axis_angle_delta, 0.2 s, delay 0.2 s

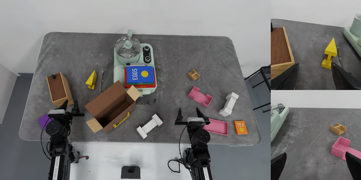R 242 -299 127, 97 2 -26, 2 -100 1, 86. L 265 316 137, 98 -2 -21, 1 -99 14, 45. Camera 4 11 941, 39 -3 -92, 2 -100 4

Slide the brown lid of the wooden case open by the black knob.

left position: 5.0 7.1 3.6; rotation: 0.30 0.95 0.04 18.9; gripper: 4.0
